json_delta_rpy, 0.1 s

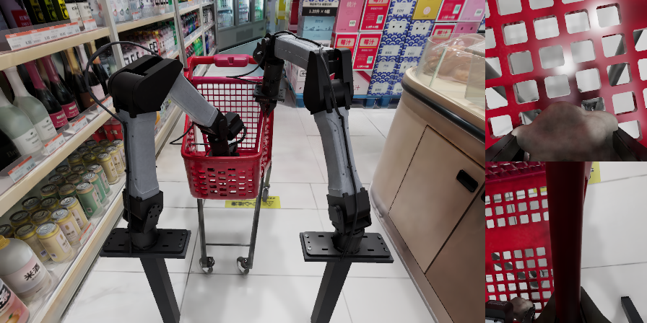R 422 -66 609, 22 8 -97, -11 -99 -11, 10. L 294 71 430, 28 -8 -96, -17 -99 4, 56. Camera -424 -10 971, 83 3 -56, 3 -100 -1

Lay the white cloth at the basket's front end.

{"right": {"grip": 0.00}, "left": {"position": {"x": -0.7, "y": 0.3, "z": -2.6}, "grip": 0.51}}
